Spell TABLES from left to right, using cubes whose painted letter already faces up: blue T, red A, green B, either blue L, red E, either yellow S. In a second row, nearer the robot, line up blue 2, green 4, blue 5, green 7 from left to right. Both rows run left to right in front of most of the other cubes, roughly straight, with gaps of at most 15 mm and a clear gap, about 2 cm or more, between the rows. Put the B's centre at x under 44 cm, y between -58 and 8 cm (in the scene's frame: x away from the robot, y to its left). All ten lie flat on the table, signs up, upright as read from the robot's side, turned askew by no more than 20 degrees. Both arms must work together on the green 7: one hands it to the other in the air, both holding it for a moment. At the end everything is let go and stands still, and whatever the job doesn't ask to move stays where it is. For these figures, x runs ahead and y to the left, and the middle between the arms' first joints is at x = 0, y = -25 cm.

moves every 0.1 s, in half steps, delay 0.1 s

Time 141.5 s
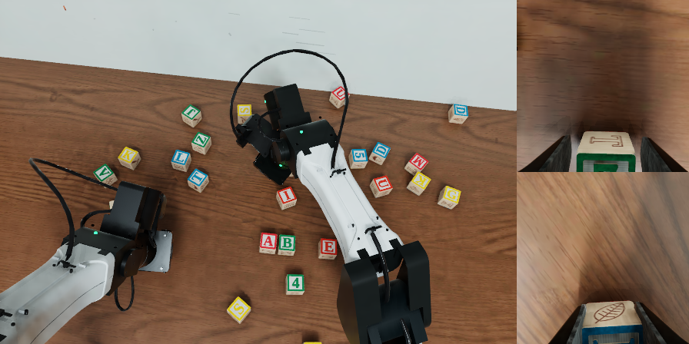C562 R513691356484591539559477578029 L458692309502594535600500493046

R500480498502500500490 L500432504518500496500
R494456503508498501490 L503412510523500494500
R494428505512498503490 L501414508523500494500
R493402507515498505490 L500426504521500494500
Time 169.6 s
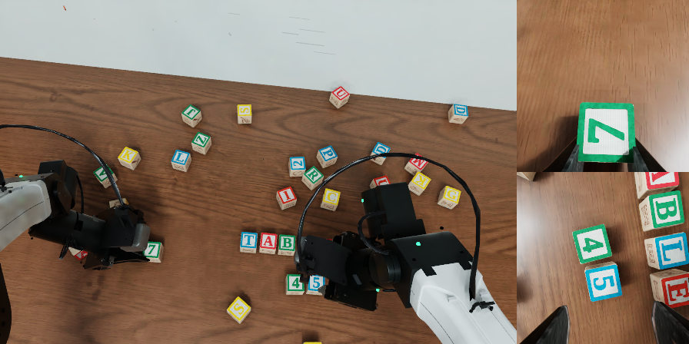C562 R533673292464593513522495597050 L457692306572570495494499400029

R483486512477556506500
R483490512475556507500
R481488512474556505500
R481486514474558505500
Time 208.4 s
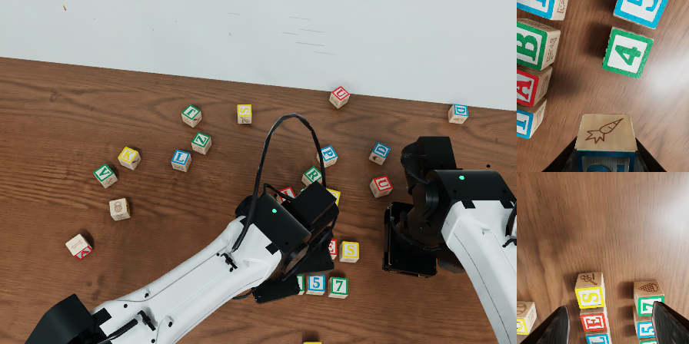C562 R560669300498600504486504401050 L511678292504600504522503403029

R501506494 L523494508506528495490
R502504496 L523496508506534495490
L521498508508540495490
L521498508506536495490
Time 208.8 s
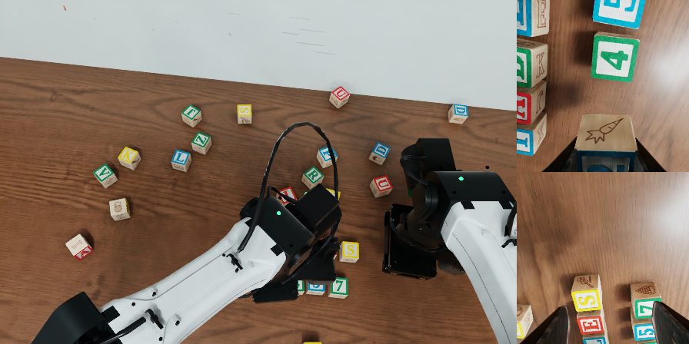C562 R560670299498600503486503401050 L512680292504600504507504400029

L517496506504524496490
L513494505504514496490
L513492505504506496490
L513490505504504496490
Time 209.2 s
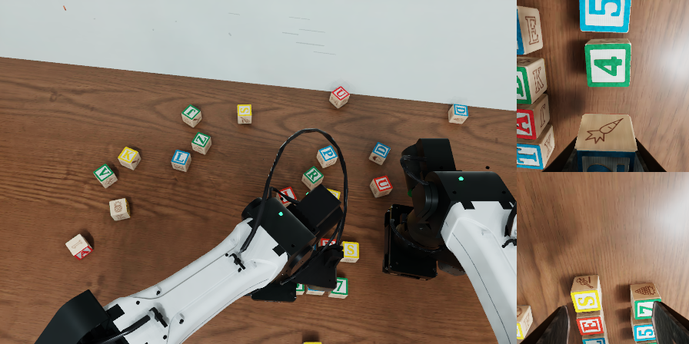C562 R560670299498600503486503401050 L512681292504600504495504400029

L513490505504502496490
L513490505504502496490
L511490505
L507490505
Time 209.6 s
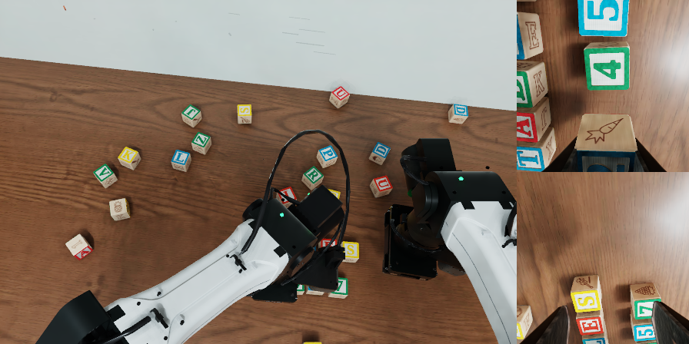C562 R560670299498600503486503401050 L513681292505600505494505400029

L505492506
L502494504
L502496502
hold
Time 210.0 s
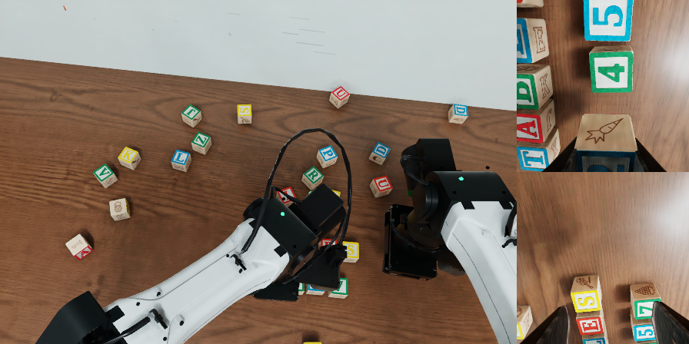C562 R560670299498600503486503401050 L514680293506600505494506400029

hold
L500516500498500502490
L500532500496500504490
L500538498494500505490
L496546496493500507490
L495542494493500507490
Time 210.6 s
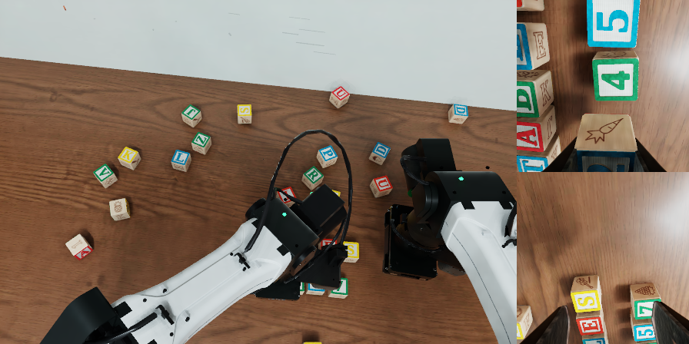C562 R560670299498600503486503401050 L515682294506600505494506400029

L495540494493500507490
L493538495493500507490
L495532494493500507490
L495530494494500505490
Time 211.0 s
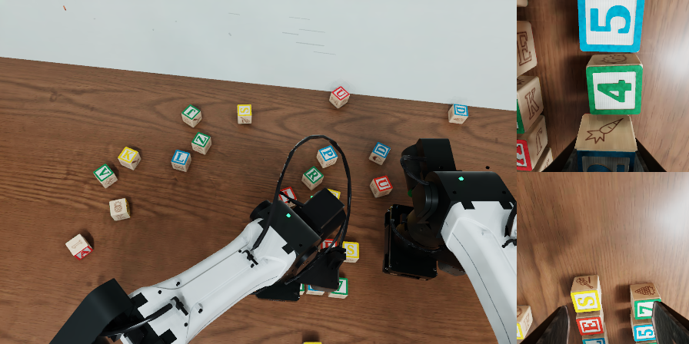C562 R560670299498600503486503401050 L514687294503600503493503400029

L496528496494500505490
L495530494494500505490
L495530492494500505490
L495522494494500505490
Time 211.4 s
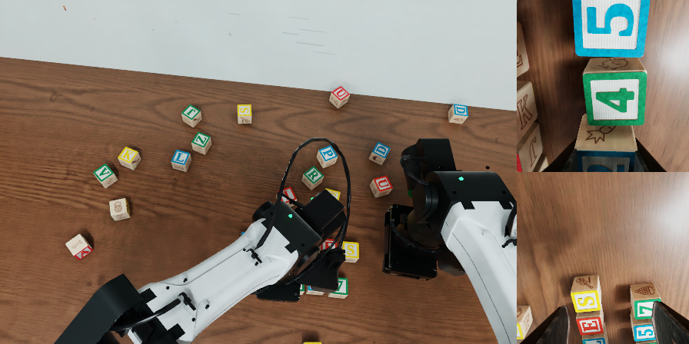C562 R560670299498600503486503401050 L514689294502600502493503400029

L493518493
L493516493
L493514493
L495514492
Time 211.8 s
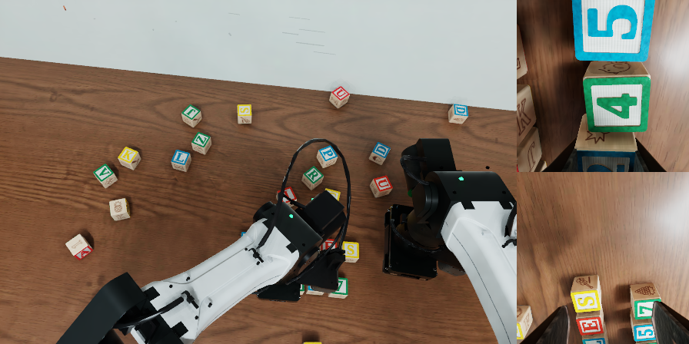C562 R560670299498600503486503401050 L515690294502600502493502400029

L495512492
L495508494
hold
hold
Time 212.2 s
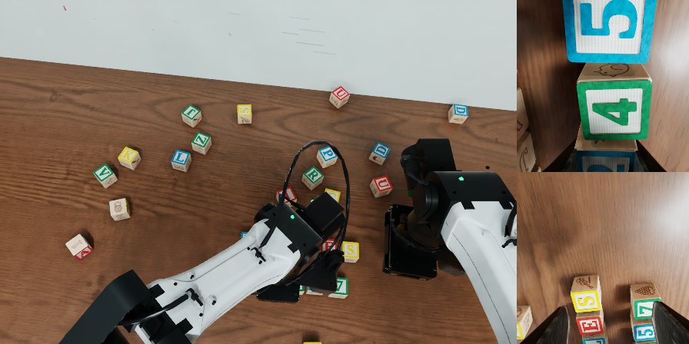C562 R560670299498600503486503401050 L514692293501600501493501400029

hold
L500500498500500500521
L500500498500500500521
L500500498500500500514
hold
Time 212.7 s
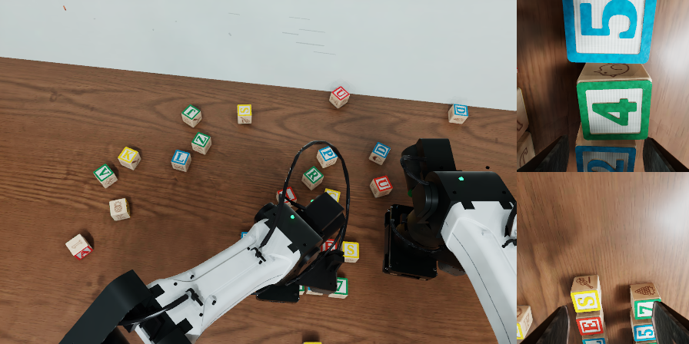C562 R560670299498600503486503401050 L514692293501600501493501400049

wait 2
L500476500504500496500
L502452502505500493500
L502426502511500489500
L504400504514500482500
L507392505518500480500
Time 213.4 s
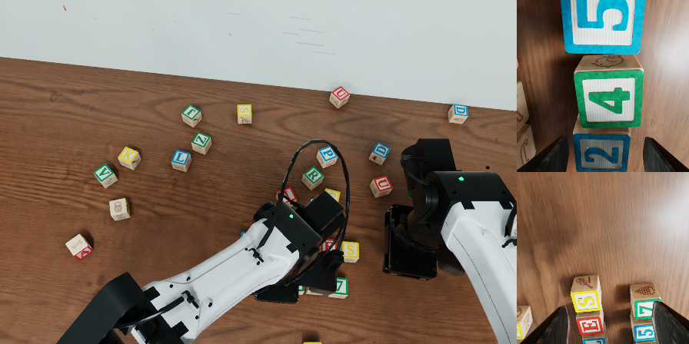C562 R560670299498600503486503401050 L514688293502600502493502400049

L502402502514500482500
L468434499507490491500
L438454500502482496500
L414464501498476498500
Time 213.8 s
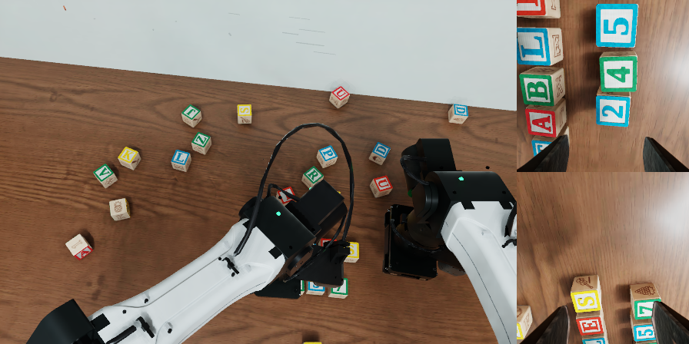C562 R560670299498600503486503401050 L514676293510599508494509401049

L426472506498478498500
L426478504498476500500
L421484498496474500500
L405486500496470500500
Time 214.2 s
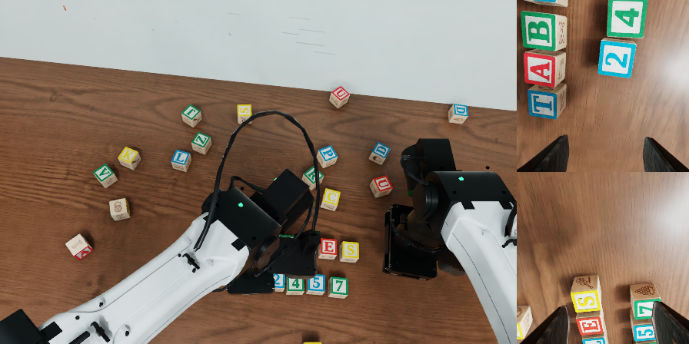C562 R560670299498600503486503401050 L503673294508599507504507400049

L426484500498476498500
L426484500498476498500
L421486496498474500500
L405488498496470502500
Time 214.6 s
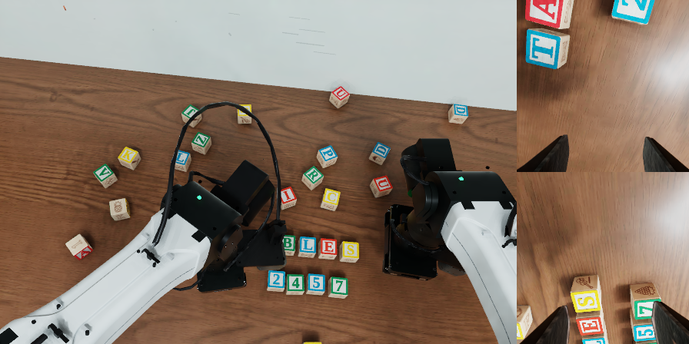C562 R560670299498600503486503401050 L491673295506600505516504401049

L425486498498476500500
L427486497500476500500
L419488496498476502500
L409488495498474502500
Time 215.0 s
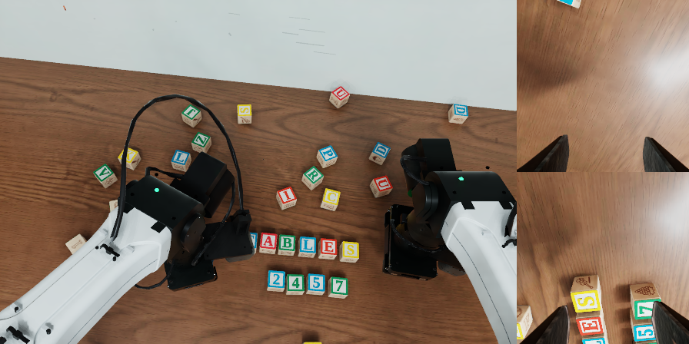C562 R560670299498600503486503401050 L479672295504600504528502404049

L427490495500478502500
L437490494500482502500
L443492494500486502500
L443492494500486502500
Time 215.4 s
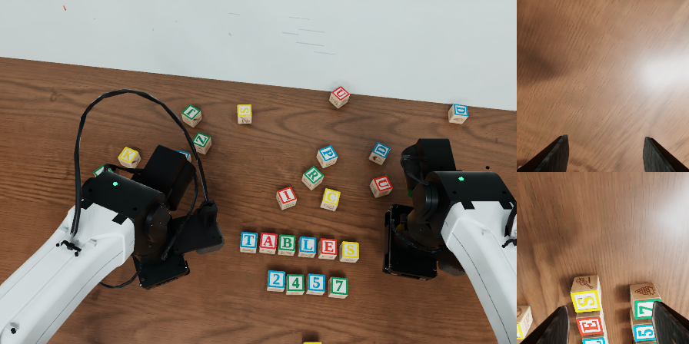C562 R560670299498600503486503401050 L468671296503600502539501408049

L451492493500488502500
L459492492500490502500
L463492492500492504500
L465492492500492504500
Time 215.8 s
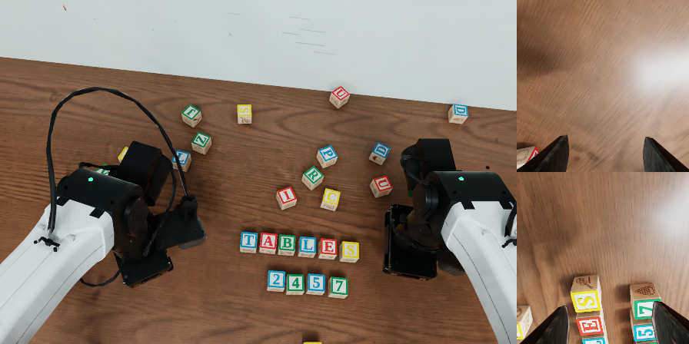C562 R560670299498600503486503401050 L462671296502600501545500411049

L467492491500492504500
L467492491502492504500
L465492492502494504500
L469492493502494504500
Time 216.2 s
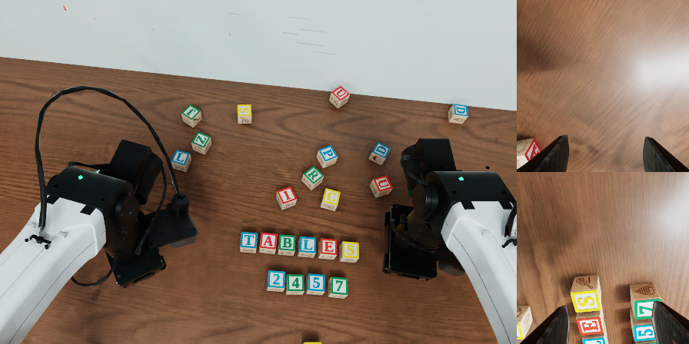C562 R560670299498600503486503401050 L459671296502600500547499412049

L475492493
L481492492
L483492492
L483492492
L483492492
